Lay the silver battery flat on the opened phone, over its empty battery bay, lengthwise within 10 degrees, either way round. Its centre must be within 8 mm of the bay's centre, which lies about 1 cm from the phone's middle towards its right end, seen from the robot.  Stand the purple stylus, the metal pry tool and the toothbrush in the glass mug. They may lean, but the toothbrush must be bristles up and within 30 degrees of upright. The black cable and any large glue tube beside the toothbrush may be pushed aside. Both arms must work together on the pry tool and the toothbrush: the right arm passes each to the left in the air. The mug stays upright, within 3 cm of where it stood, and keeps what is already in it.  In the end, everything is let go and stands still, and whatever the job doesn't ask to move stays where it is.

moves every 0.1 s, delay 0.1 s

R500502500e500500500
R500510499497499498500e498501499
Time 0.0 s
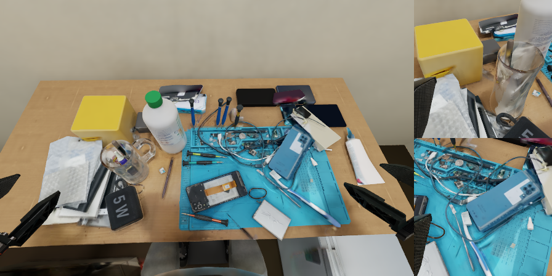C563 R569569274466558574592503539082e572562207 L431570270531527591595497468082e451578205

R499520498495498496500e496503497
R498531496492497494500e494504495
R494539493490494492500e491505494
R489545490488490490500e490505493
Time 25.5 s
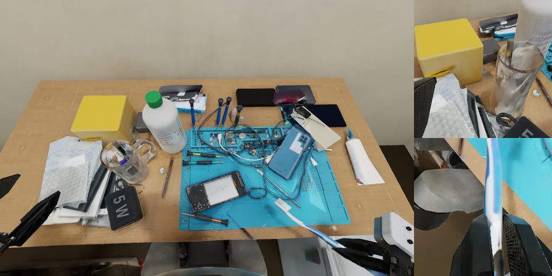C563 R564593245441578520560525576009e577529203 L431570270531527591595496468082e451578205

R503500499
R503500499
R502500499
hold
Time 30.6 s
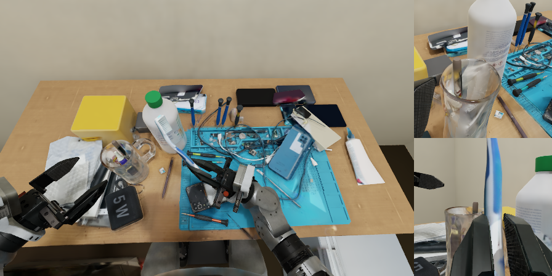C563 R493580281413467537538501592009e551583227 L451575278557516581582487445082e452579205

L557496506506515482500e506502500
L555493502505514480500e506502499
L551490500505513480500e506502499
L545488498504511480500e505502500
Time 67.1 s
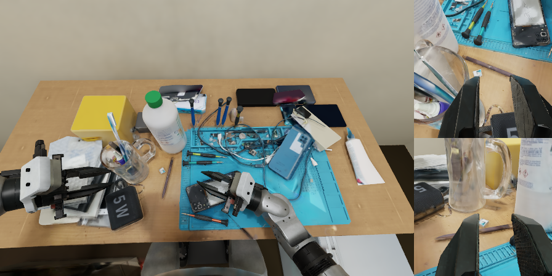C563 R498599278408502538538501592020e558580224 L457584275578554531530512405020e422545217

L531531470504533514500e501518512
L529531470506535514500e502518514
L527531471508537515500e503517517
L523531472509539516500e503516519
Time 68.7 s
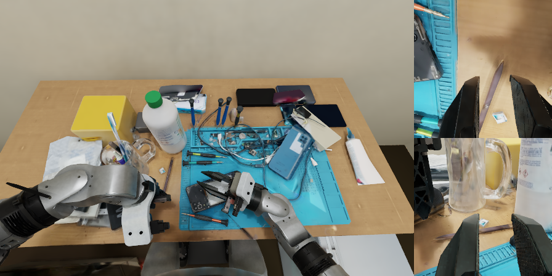C563 R498599278408502538538501592020e558580224 L475610268514599502401514491020e429559246

L499500512513517510500e505497512
L500499509510513508500e504497510
L500499505507509505500e503498506
L500500502504506503500e501499503
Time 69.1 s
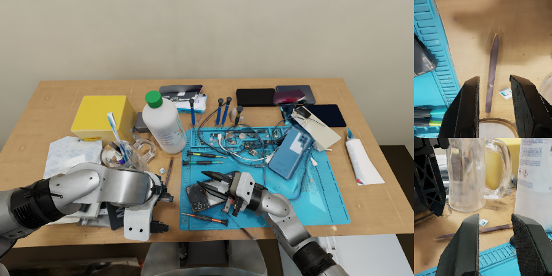C563 R498599278408502538538501592020e558580224 L474610272504599514400503509020e431558250

L501500500502504502500
L501500500501503501500
L501499500501503501500
L500499500501503501500
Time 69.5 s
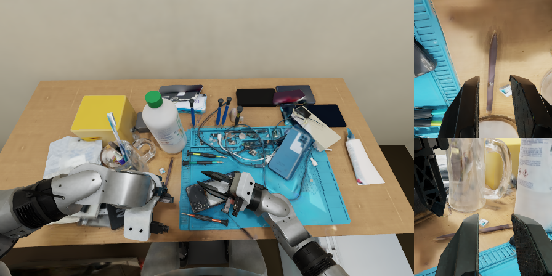C563 R498599278408502538538501592020e558580224 L474610272503599515401502511020e431558250

hold
hold
hold
hold
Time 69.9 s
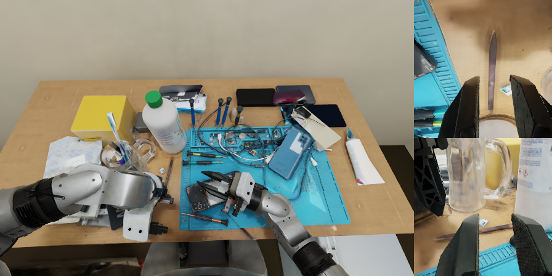C563 R498599278408502538538501592020e558580224 L474610272503599516401501513020e431558250

hold
L500502500502500500500
L500504500503500499500
L500506500504500499500
L500506500504499499500
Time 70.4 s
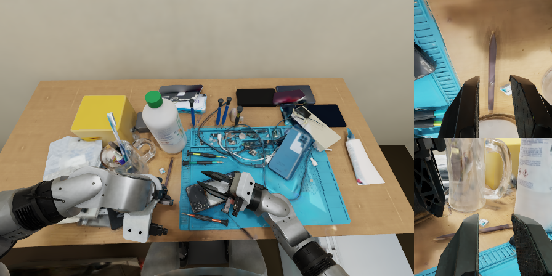C563 R498599278408502538538501592020e558580224 L474611272503598518401500514020e431558250

L501505501503499499500
L501505500503499499500e499498499
L500505500503500499500e498498499
L500506499503500499500
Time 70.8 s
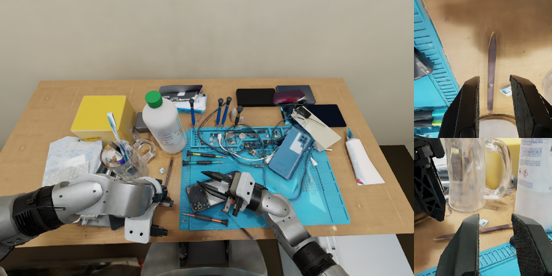C563 R498599278408502538538501592020e558580224 L474612272503597523401500514020e430559248

L501507499503500499500
L501506499503499499500
L501505499503500499500
L501505500503500499500
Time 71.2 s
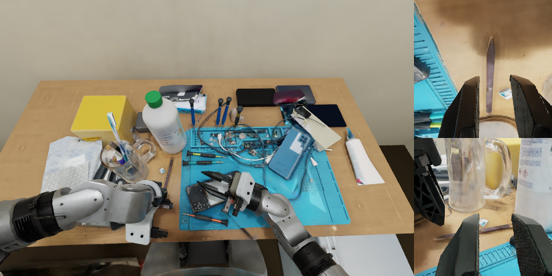C563 R498599278408502538538501592020e558580224 L474614272504596527401500513020e430559247

L501506500503500499500
L501507499503499499500
L501506499503499499500
L501506499
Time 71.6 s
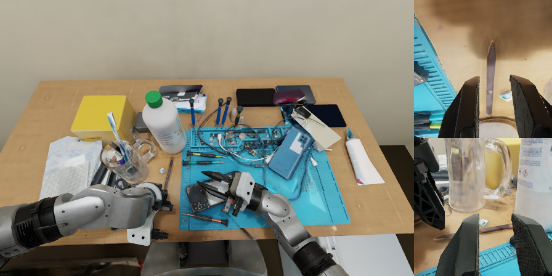C563 R498599278408502538538501592020e558580224 L474616272504595530401500513020e430560245

L501505499502500499500
L501506499
L501507499501500499500
L500507499
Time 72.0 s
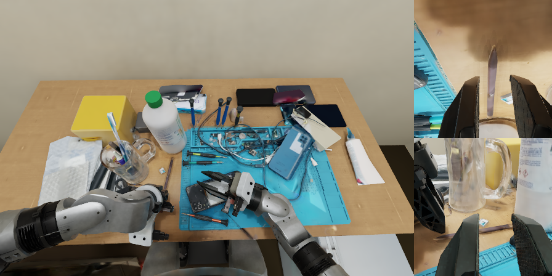C563 R498599278408502538538501592020e558580224 L474618272505594532401501514020e430561244

L500507499
L500507499500499500500
L501507498
L501508498
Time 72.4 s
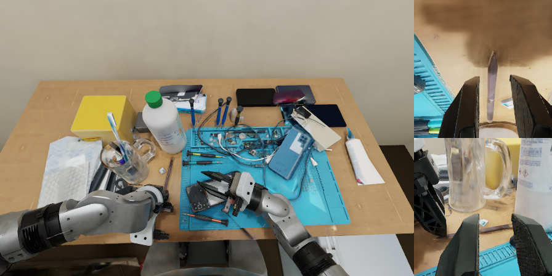C563 R498599278408502538538501592020e558580224 L474619272505594533401501514020e430562244

L500507498
L500507498
L500507498
L500508498
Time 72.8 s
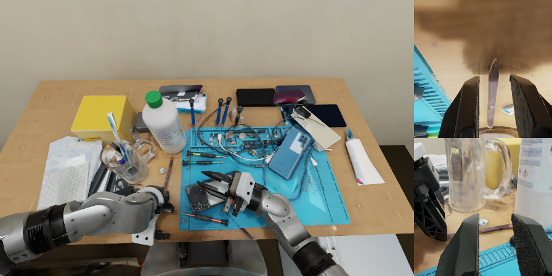C563 R498599278408502538538501592020e558580224 L474621272505594533401500514020e430563244

L500508498
L500507498
L500500500500500500500
L500500500
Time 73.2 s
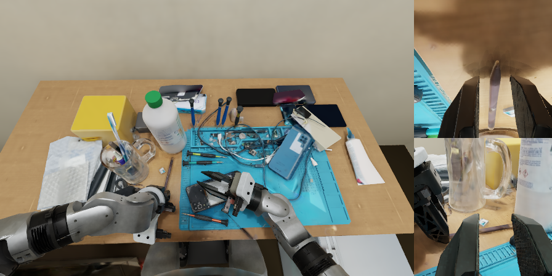C563 R498599278408502538538501592020e558580224 L474622273505594535401501514020e431563244

L499500499
hold
L500500498
L500500498
L501500495499499499494
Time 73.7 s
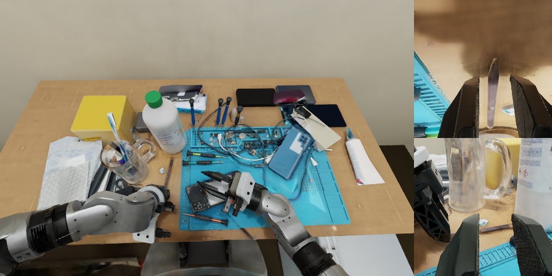C563 R498599278408502538538501592020e558580224 L474622273505594535401500514020e431563244

L501500494498499499494
L502500495498499500482
L501500497499499500485
L502500499500499499495
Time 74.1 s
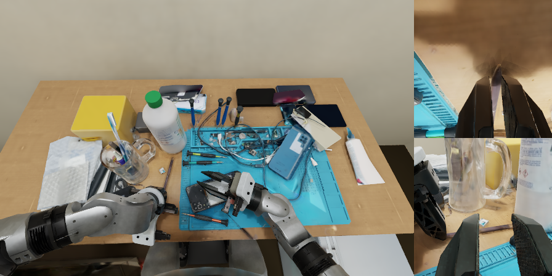C563 R498599278408502538538501592020e558580224 L474622272505594533401500513006e430563243

hold
hold
L500487496498498498496
L500475492496496495496
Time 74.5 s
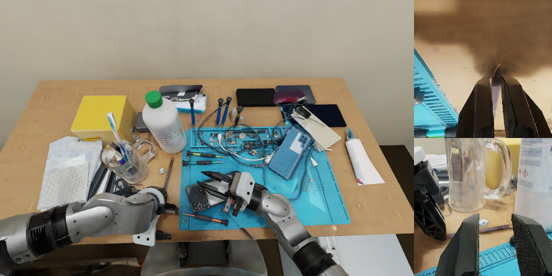C563 R498599278408502538538501592020e558580224 L474621272505594533401501513006e430562243

L501463490492492491496
L504459491489490486496
L505457492488488484496
L506457492487488483496
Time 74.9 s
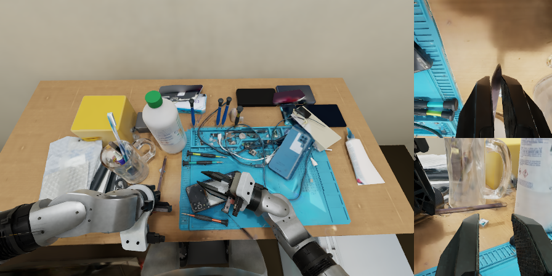C563 R498599278408502538538501592020e558580224 L473610269511596526401510503006e426554242

L508456492487487483496
L507456492487487483496
L507471494491492488496
L506485498496496493496
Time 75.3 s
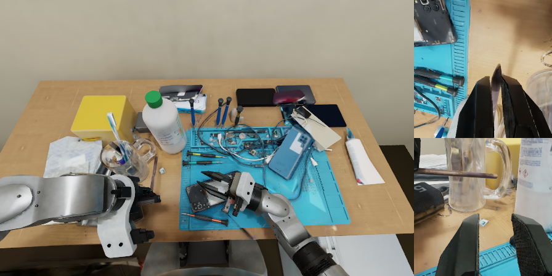C563 R498599278408502538538501592020e558580224 L473595267524596515405526486006e423542240

L506496500499500497496
L502498501
L500499501
L500499501
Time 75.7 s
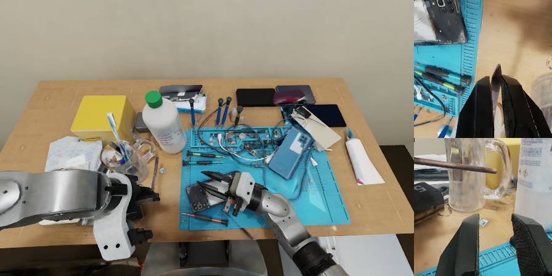C563 R498599278408502538538501592020e558580224 L475593266528595513406529484006e422540239

L500499502
hold
hold
hold
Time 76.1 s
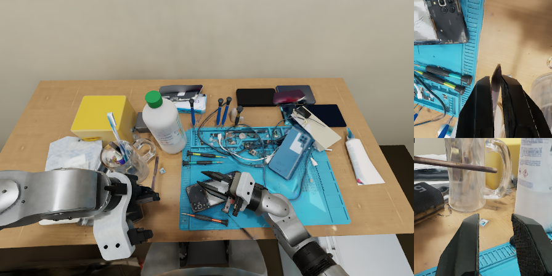C563 R498599278408502538538501592020e558580224 L475593267528595513406530484006e422540239

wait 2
L499481500496494495496
L498462501492488491496
L498448501490484487496
L502446499489484485496
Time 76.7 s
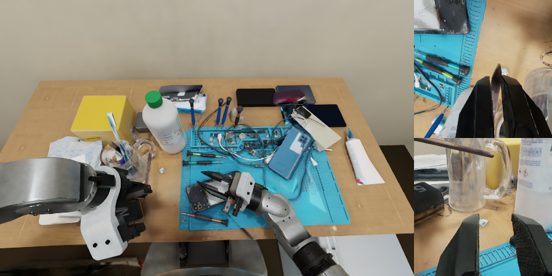C563 R498599278408502538538501592020e558580224 L473585268530595511409532474006e422534236

L501453500489484484496
L501460503489484484496
L498469505489483484496
L497473507490483485496
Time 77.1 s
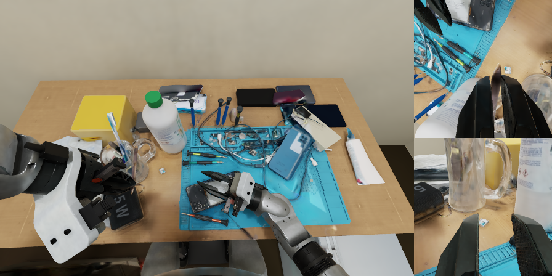C563 R498599278408502538538501592020e558580224 L472570268544590507422542453006e424523230

L494479508490483485496
L494482508490482485496
L492486509490482485496
L492487509491482486496
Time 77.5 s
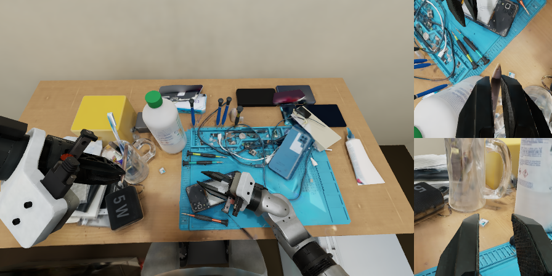C563 R498599278408502538539501592020e558580224 L470563271557582507441547434006e426520228

L493489510491482485496
L492489511491481486496
L492491511491481485496
L491492511491481485496
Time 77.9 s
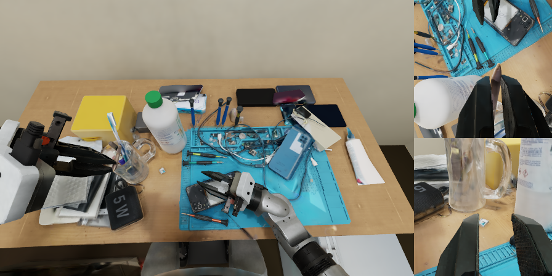C563 R498599278408502538539501592020e558580224 L468559274568573512464547419006e427518226

L490493511491481485496
L490493512491481486496e499503496
L489494512491481486496e498503496
L489497512490481486496
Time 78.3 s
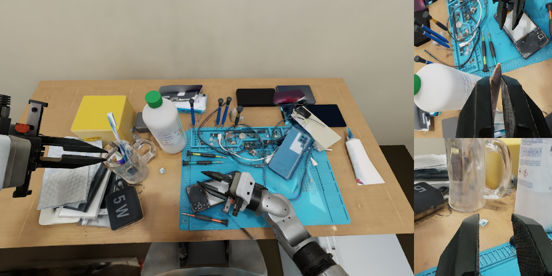C563 R498599278408502538539501592020e558580224 L466556277576562520489543410006e427517225

L487500511488480486496
L488497512490480487496
L488496512490480487496
L488496512491481486496
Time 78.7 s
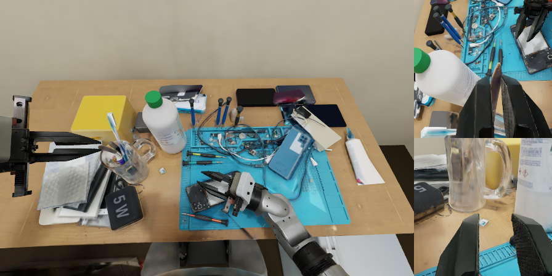C563 R498599278408502538539501592020e558580224 L462555281580552530514532406006e427518224

L489496512491481486496
L488496512491481486496
L489497511491482488496
L490498509492484489496
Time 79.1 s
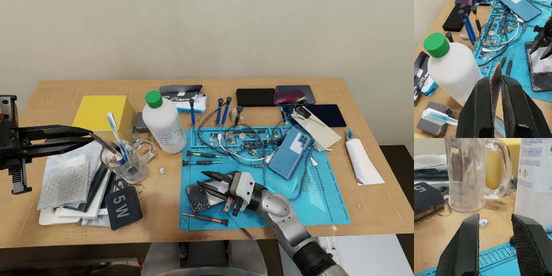C563 R498599278408502538539501592020e558580224 L459553285580541543540516410006e427517224

L491499507493487491496
L493500505495491494496e499503495
L494500504496492496496e499503495
L494502504495492496496
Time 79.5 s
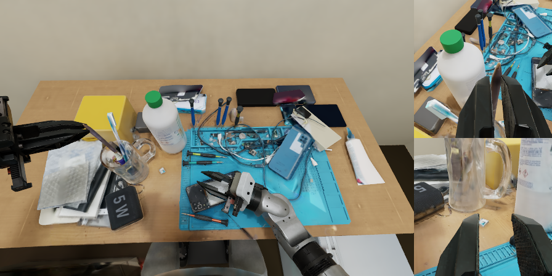C563 R498599278408502538539501592020e558580224 L457552287579536550550509414006e428517223

L492505503493491495496
L492501505495491494496
L493500504496492495496
L495501502497495497496
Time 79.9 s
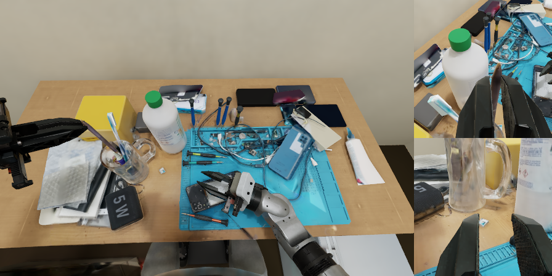C563 R498599278408502538539501592020e558580224 L456552288577534554557501418006e427517222

L496502501498497499496
L497502500
L497502500
L497502500
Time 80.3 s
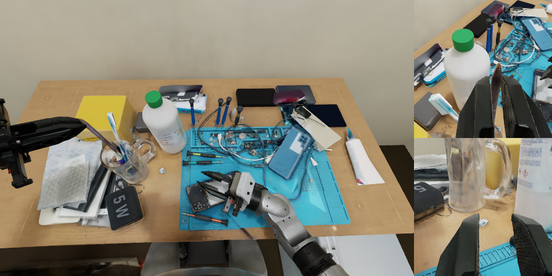C563 R498599278408502538539501592020e558580224 L456552289576533555559498419006e428517222

L497501500
L498501500
hold
hold
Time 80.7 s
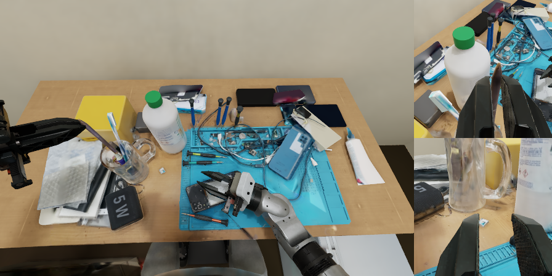C563 R498599278408502538539501592020e558580224 L455552289576534556560498420006e427518222

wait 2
L499515501501500502496
L500530501502500504496
L501531500502501505496
L502532499500501505496
L503535500499501505496
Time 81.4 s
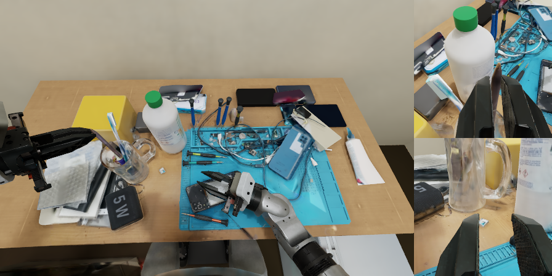C563 R498599278408502538539501592020e558580224 L455561289574536557561500421006e426520225

L504537499498502505496
L504537500498502506496
L503539500497501506496
L504537500497502506496
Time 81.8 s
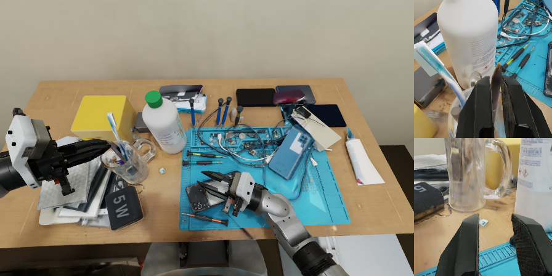C563 R498599278408502538539501592020e558580224 L455574290572541556561500421006e423526229

L503528499498501504496
L502520499499501503496
L502515498
L503510499
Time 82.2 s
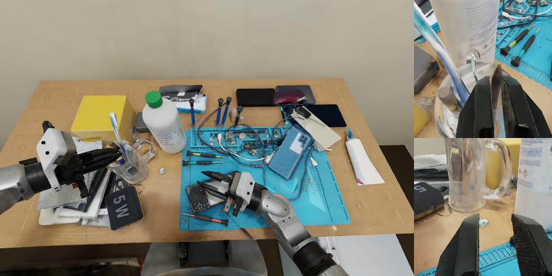C563 R498599278408502538539501592020e558580224 L456583290570546555561500421006e422531232

L503505499501502501514
L503502499501502500511
L503500499501502500507
L503500498
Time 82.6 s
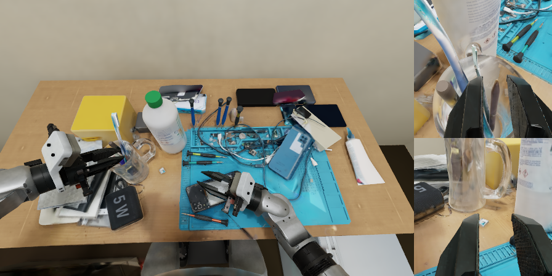C563 R498599278408502538539501592020e558580224 L456585290570546555562501421015e422532233

L503500498
L504500498
L497494493
L489488489
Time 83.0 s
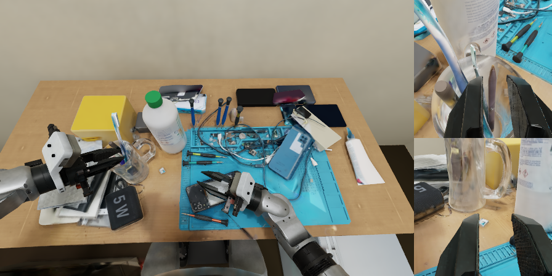C563 R498599278408502538539501592020e558580224 L456585290570546555561502421015e422532233

L482482485
L479478485
L476475483500499499511
L473474482500499499511
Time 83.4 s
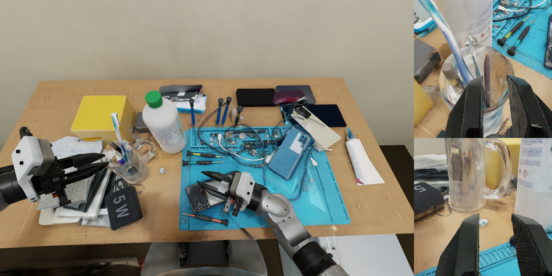C563 R498599278408502538539501592020e558580224 L449578283571547553559502420019e423526229

L481483488500499499507
L490492496
L497498500
L497499500
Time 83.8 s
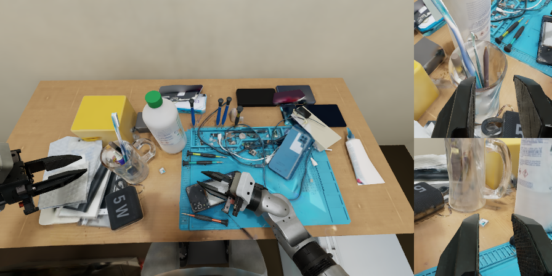C563 R498599278408502538539501592020e558580224 L445574280571546553559502419025e424523227

L498500500
L498500501
L498500501
hold
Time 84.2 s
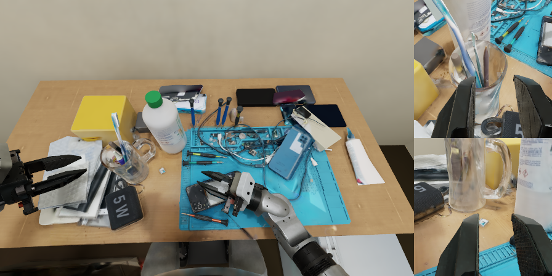C563 R498599278408502538539501592020e558580224 L445574280571546553559501420025e424523227

hold
hold
hold
hold
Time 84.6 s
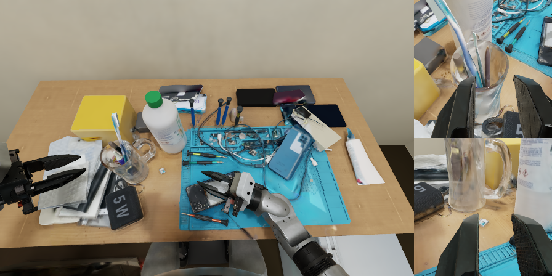C563 R498599278408502538539501592020e558580224 L444574280571546554560501420025e424523227

hold
hold
hold
hold
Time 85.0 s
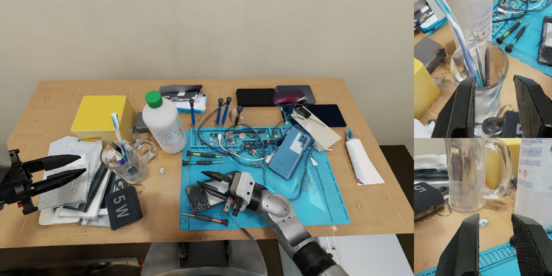C563 R498599278408502538539501592020e558580224 L444574280571546554560501420025e424523227

hold
hold
hold
hold
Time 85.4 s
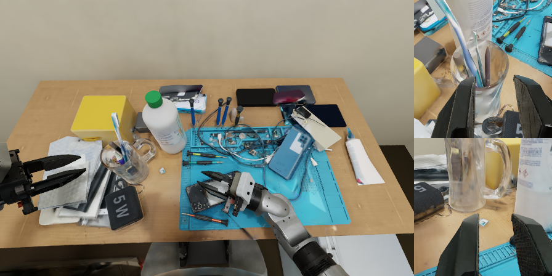C563 R498599278408502538539501592020e558580224 L444574280571546554560501420025e424523227

hold
hold
hold
hold
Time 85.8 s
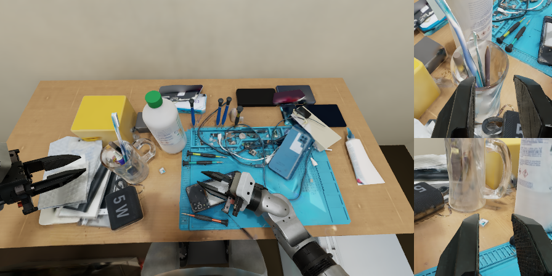C563 R498599278408502538539501592020e558580224 L444574280571546554560501420025e424523227

done
